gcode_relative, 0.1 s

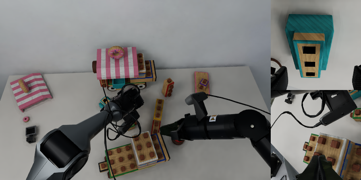R 225 -80 252, 24 73 -64, 45 -66 -60, 0. L 402 91 73, 36 36 -86, -73 68 -2, 69. Camera 14 15 800, 54 -3 -84, -5 -100 0

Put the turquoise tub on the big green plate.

T2 G91 G1 X0.6 Y-2.2 Z-1.8 A0.0 B0.0 C0.0 S69.3
